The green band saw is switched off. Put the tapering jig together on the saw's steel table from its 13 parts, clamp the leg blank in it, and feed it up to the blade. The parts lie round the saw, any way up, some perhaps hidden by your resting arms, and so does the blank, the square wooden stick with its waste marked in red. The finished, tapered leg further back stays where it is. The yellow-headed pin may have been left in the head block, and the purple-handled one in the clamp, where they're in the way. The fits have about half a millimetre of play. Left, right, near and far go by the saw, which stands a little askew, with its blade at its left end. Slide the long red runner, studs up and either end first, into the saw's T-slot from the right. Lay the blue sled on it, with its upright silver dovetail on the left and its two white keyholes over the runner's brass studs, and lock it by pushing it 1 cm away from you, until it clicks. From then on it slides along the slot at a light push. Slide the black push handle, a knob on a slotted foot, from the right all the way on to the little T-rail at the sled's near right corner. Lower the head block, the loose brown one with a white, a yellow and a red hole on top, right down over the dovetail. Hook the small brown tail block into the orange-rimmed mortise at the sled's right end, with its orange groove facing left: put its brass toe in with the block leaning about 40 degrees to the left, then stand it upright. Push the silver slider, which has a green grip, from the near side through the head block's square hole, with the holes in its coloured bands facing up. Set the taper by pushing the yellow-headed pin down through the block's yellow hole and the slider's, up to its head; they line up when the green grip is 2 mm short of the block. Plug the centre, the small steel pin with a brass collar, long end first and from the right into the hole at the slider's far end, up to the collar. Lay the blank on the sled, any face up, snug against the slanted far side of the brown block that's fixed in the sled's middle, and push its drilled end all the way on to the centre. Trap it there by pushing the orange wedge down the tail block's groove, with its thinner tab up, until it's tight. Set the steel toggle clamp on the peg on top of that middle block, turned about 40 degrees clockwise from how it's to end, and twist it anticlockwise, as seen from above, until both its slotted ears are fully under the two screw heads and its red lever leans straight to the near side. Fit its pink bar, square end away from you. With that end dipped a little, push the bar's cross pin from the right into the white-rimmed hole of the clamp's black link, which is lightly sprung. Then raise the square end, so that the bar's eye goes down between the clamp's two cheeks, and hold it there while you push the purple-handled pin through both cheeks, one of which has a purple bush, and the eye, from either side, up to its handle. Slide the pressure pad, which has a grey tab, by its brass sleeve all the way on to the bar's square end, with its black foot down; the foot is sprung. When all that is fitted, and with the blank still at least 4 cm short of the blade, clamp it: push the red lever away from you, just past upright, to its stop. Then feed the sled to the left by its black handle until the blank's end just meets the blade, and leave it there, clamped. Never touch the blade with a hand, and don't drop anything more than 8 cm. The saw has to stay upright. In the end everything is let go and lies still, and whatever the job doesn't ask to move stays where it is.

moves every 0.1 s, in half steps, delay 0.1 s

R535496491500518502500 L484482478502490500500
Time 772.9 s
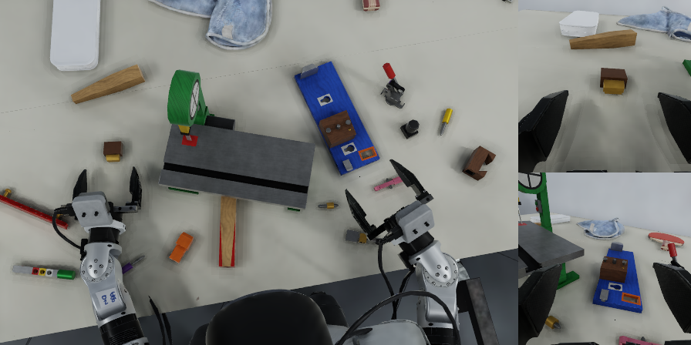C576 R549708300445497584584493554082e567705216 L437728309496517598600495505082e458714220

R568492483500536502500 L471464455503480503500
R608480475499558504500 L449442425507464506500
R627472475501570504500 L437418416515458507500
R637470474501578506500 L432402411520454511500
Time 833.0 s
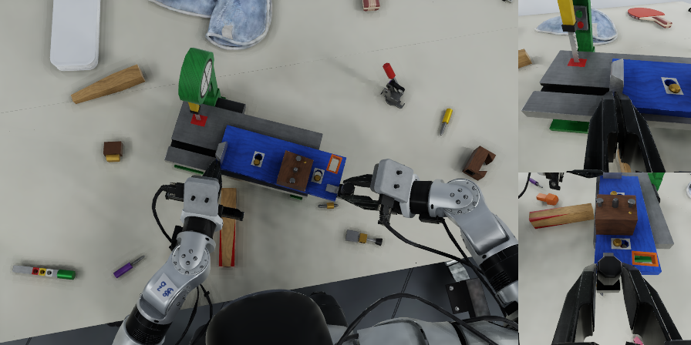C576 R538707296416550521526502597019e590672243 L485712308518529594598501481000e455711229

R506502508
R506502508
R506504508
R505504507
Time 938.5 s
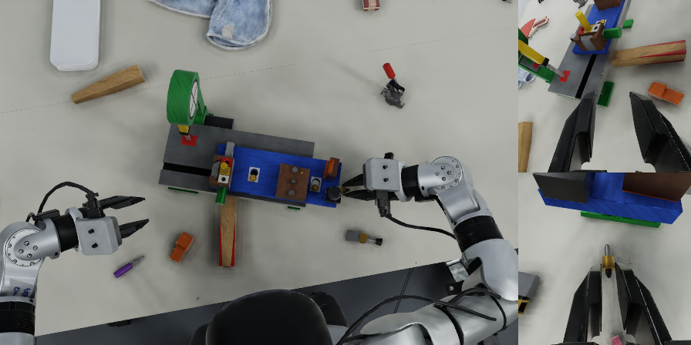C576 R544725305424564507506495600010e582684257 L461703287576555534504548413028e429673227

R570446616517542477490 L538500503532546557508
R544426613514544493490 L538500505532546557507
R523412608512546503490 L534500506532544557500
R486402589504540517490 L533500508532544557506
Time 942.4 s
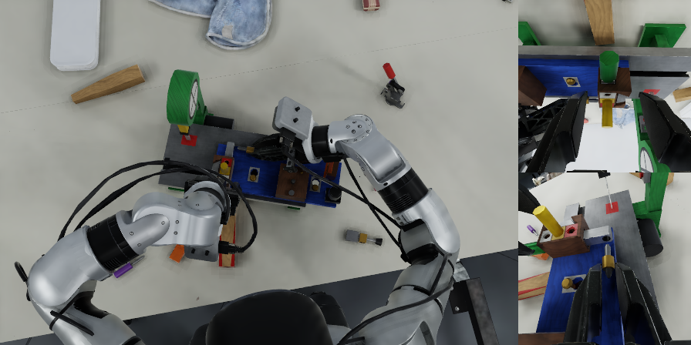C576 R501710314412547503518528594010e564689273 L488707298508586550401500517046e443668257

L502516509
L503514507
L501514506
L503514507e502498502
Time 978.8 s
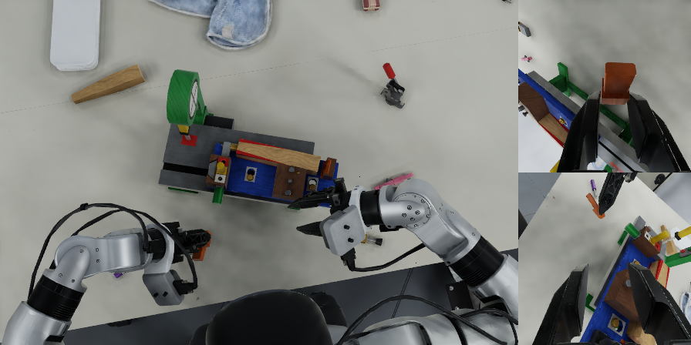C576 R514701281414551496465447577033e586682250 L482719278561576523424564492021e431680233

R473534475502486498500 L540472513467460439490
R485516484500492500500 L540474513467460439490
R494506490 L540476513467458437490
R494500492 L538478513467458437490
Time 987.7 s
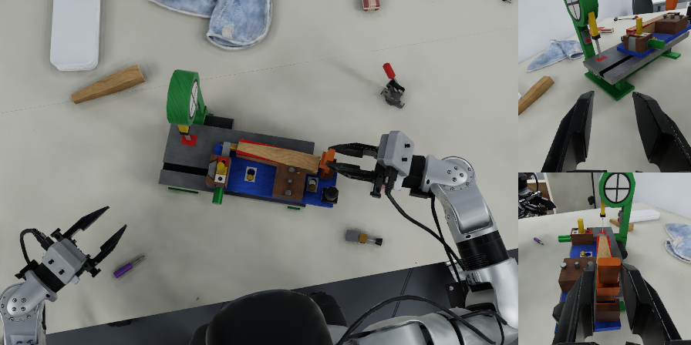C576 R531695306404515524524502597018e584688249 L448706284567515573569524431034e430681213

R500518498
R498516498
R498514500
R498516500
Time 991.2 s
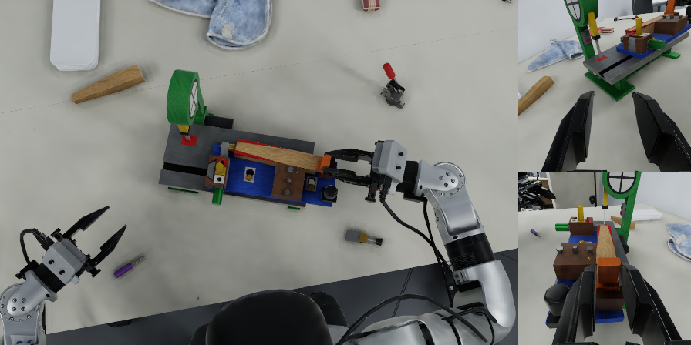C576 R530701306404514523523498597018e582692249 L448706284567515573569524431034e430681213

R502516498493502496490
R502510498497500497490
R502504498498500500490
R502504498498500500514
R502504500498500500514
R502504500498500500511
hold
R498496498
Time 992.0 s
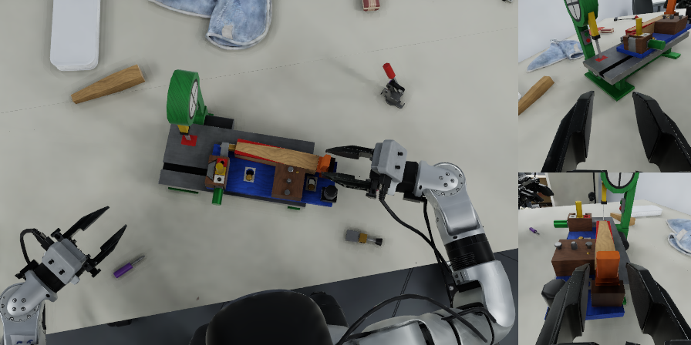C576 R530703306404516524524499597031e582692249 L448706284567515573569524431034e430681213

R498496498
R498496498
R509494496
R522492495
R530492494
R536490496
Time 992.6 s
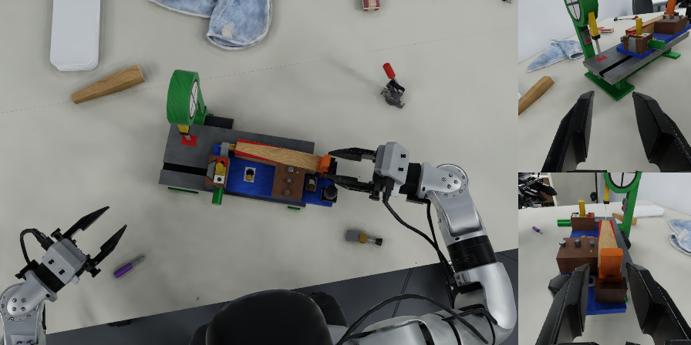C576 R533702305404516522523499597031e583691248 L448706284567515573569524431034e430681213

R550490513500518492500
R566490533498532481500
R568488561497550469500
R565486576496560464500
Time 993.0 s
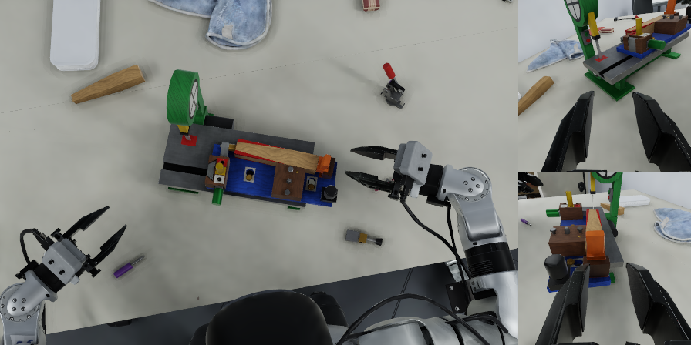C576 R543702309411527537538497593031e586686246 L448706284567515573569524431034e430681213

R557488585495568460500
R552492588495570460500
R548498587493570457500
R546506586491570457500
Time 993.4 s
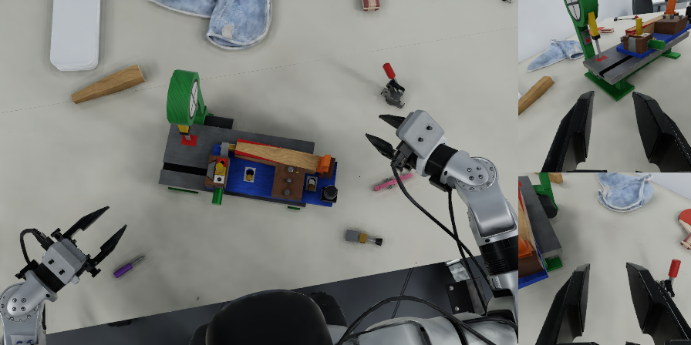C576 R551699324442546567569484570031e586678250 L448706284567515573569524431034e430681213

R549526583487570456495
R554544580486572454495
R560574577484570455500
R564596572482566453500
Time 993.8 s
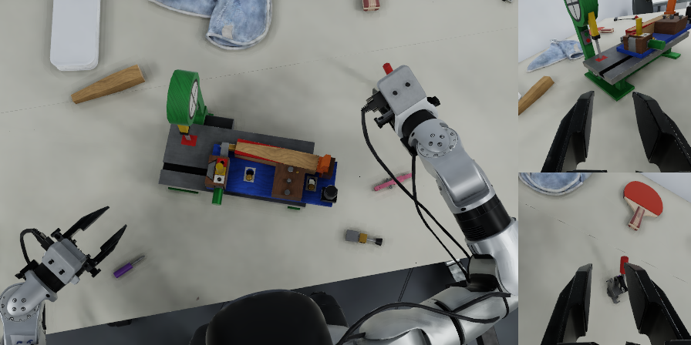C576 R554701340483558580586470540027e580678263 L448706284567515573569524431034e430681213

R562588553488550460500
R551570536494534472500
R539534519500518484500
R519504515504508491500
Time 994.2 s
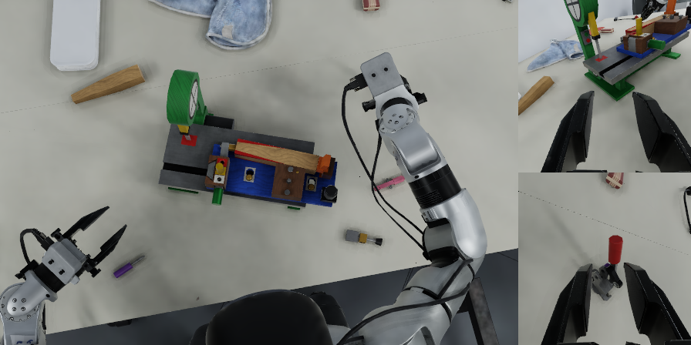C576 R561716346511564576588458523027e570683272 L448706284567515573569524431034e430681213

R510488509503502495500
R506486508505500497500
R505488507
R505488507
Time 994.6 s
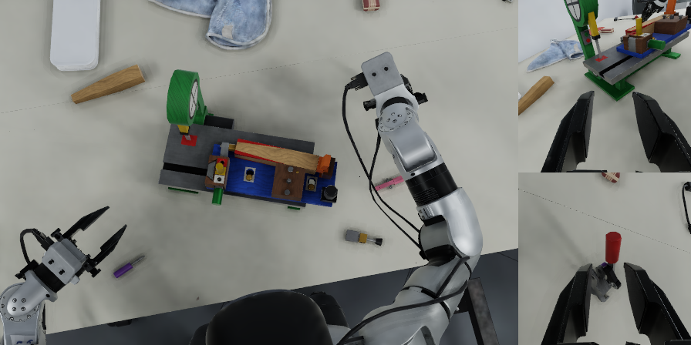C576 R561716347511564576587457523027e569683272 L448706284567515573569524431034e430681213

R505492503
R503492503
R502494502
R500496502
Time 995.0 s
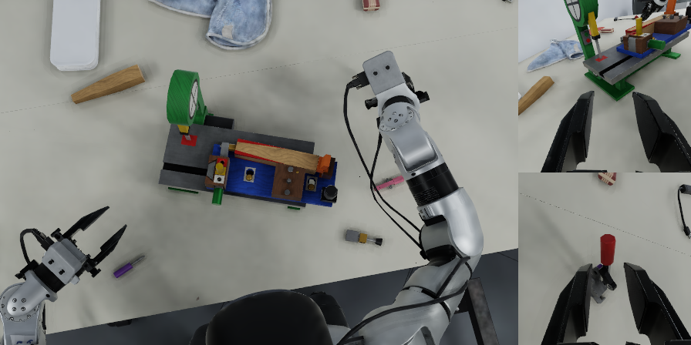C576 R562715347512563577587456522027e570683272 L448706284567515573569524431034e430681213

hold
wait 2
R500506510500496500500
R498512516500492502500
R500514518502492502500
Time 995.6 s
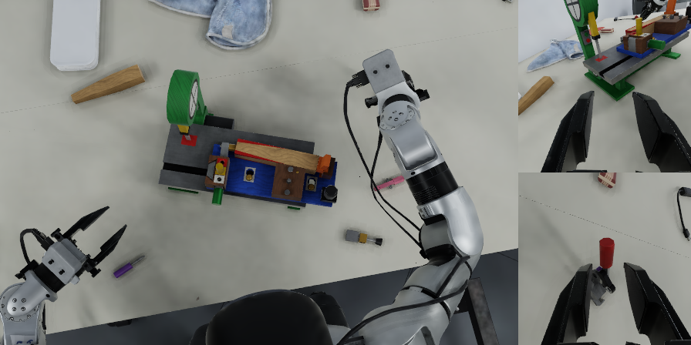C576 R562715349511562578587456523027e569683273 L448706284567515573569524431034e430681213

R497518514500494502500
R495516513
R497514512
R497514512
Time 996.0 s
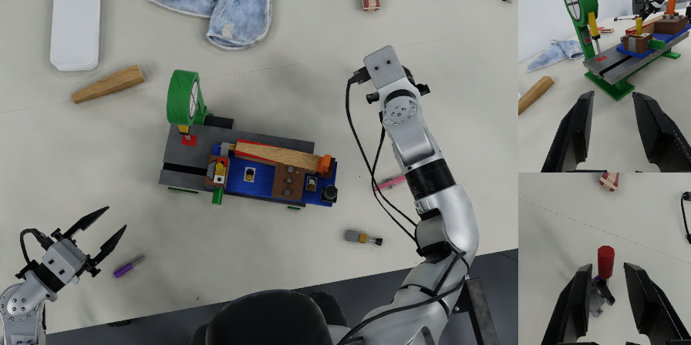C576 R562717351509562578586456525027e567683274 L448706284567515573569524431034e430681213

R497514512
R498514510
R499510506500500500473
R498506502500500502473
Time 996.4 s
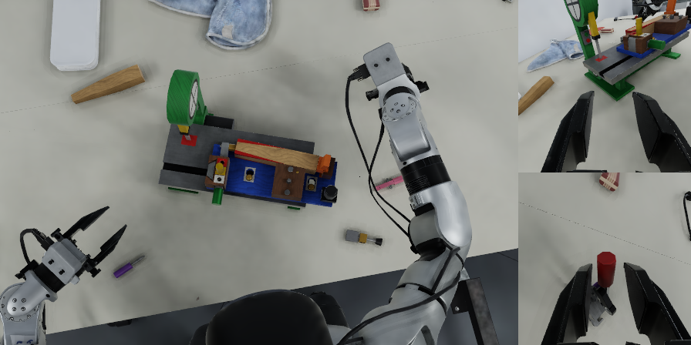C576 R563718353509562578586456525013e566683275 L448706284567515573569524431034e430681213

R496504501500498502487
R494504501500498502488
R496504499498498500488
R496504499
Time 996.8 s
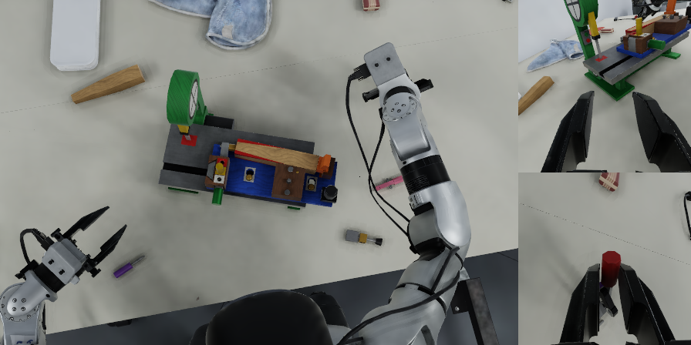C576 R563718353508562578587457525013e565683275 L448706284567515573569524431034e430681213

R496504499
R498504500
R498504500
R498504498
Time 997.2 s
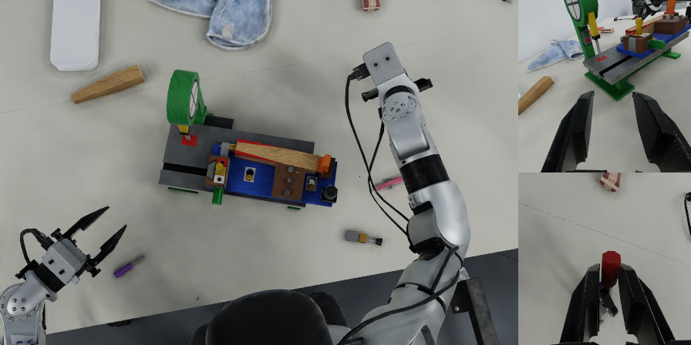C576 R563718353508562578586456525013e565683275 L448706284567515573569524431034e430681213

R498504498
R498502498
hold
hold
hold
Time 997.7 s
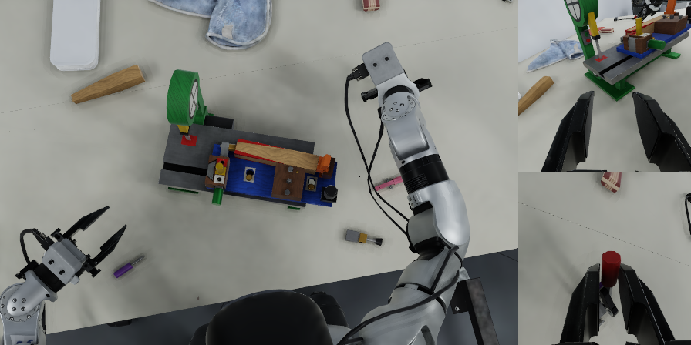C576 R562718353508562578586456526013e565683275 L448706284567515573569524431034e430681213

hold
R500494498
R500484498
R502476500
R503466505
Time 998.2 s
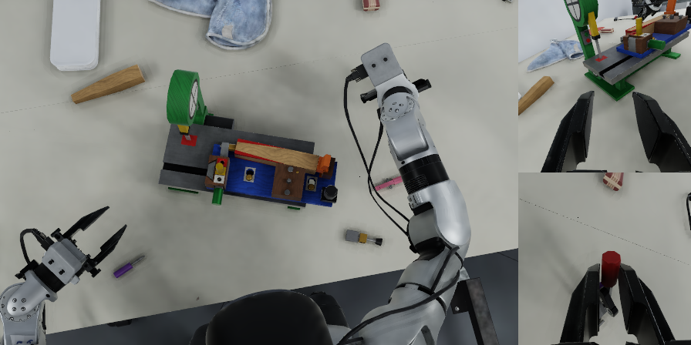C576 R562718352509564576586456527013e566682275 L448706284567515573569524431034e430681213

R483444492505490503490
R466424476505478503490
R439410453503462503490
R418408438502452502490
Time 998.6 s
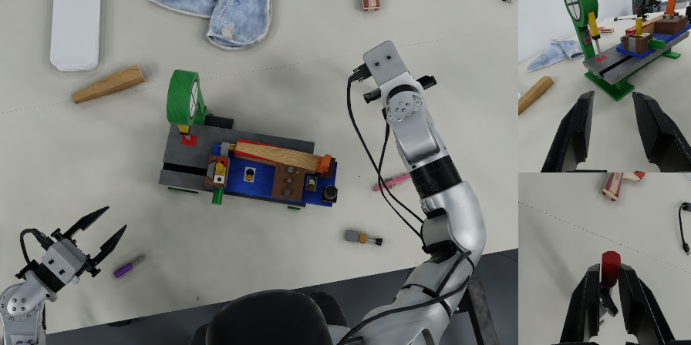C576 R559708348501563578582455535013e571678273 L448706284567515573569524431034e430681213

R406408427502444502490
R402410424501440504490
R403416421501440504490
R402416418502438502490
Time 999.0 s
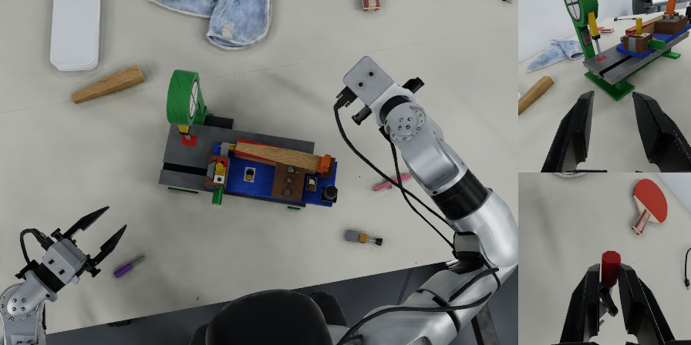C576 R543694335474564572565457562013e577670268 L448706284567515573569524431034e430681213

R400418416503436503490
R403424414503438503490
R401438410503436505490
R402446406503434505490
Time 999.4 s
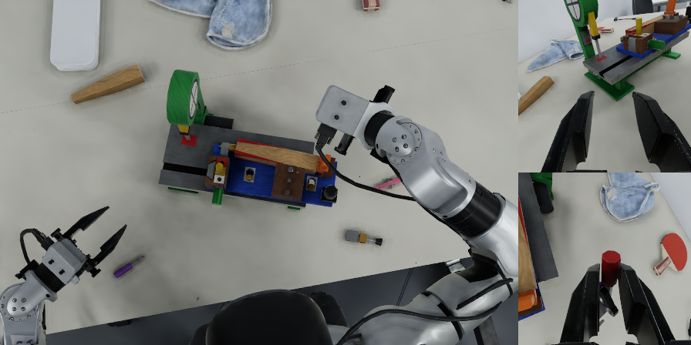C576 R526682320448564556536457583013e579664267 L448706284567515573569524431034e430681213

R405474403502434502490
R406494401503436503490
R427528416502448502490
R448548433502462502490
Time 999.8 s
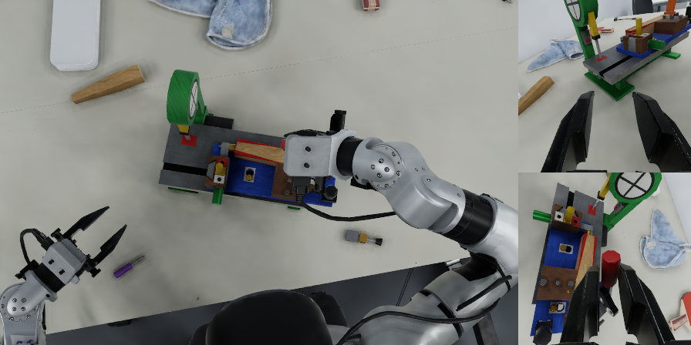C576 R510682303430564532502457590013e578665267 L448706284567515573569524431034e430681213

R470550460502478502490
R480534481507488504490
R490512498507496504490
R495498505505500503490
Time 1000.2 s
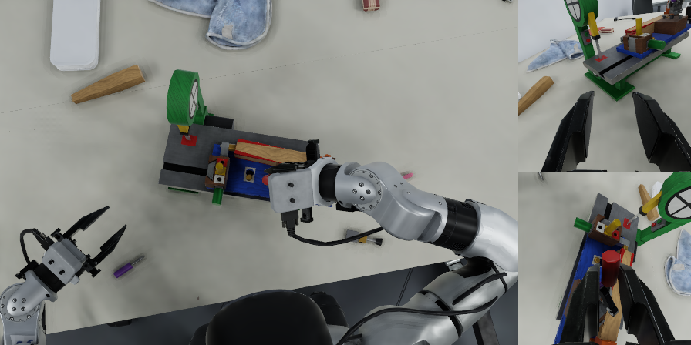C576 R506691296428565523492458591013e578668268 L448706284567515573569524431034e430681213

R498492508505502505490
R498492510
R498492508
R500492510
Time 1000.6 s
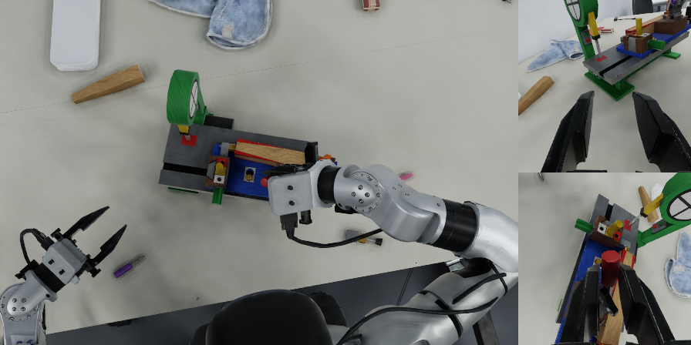C576 R506691296427564524493458590013e578669267 L448706284567515573569524431034e430681213

R500492508
R499494506
R499496504
hold
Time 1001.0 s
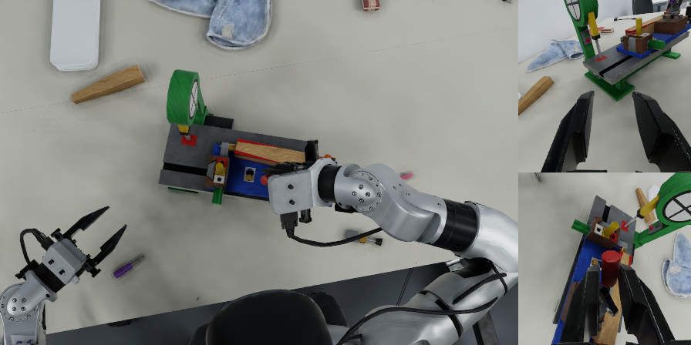C576 R505690297426563525493456590013e579669267 L448706284567515573569524431034e430681213

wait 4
R500502500
R502502502499500504490
hold
hold
hold
